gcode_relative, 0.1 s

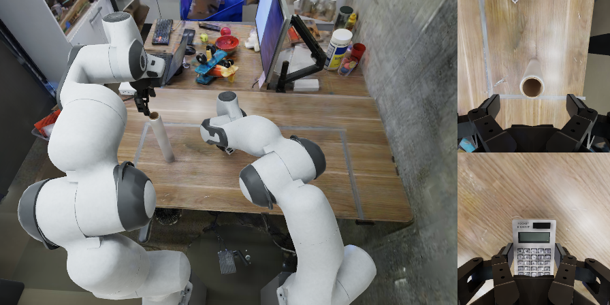R 614 57 57, 0 1 -100, -73 68 1, 52. L 552 331 393, 1 0 -100, -100 0 -1, 85. Camera -80 8 1090, 53 3 -85, 5 -100 -1

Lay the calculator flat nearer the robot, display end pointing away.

T1 G91 G1 X-3.7 Y-1.2 Z-0.1 A0.1 B0.0 C3.7 S11.3
T2 G91 G1 X0.0 Y0.0 Z0.0 A0.0 B0.0 C0.0 S85.0
